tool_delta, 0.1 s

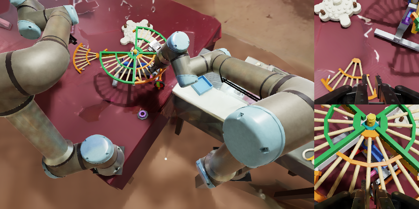R -21 778 626, -30 89 35, 68 -5 73, 14. L -460 752 793, 30 93 20, 33 9 -94, 17. Camera 975, -1 88 47, 100 1 0

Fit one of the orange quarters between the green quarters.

R500506500502505496499 L491487507499496502501
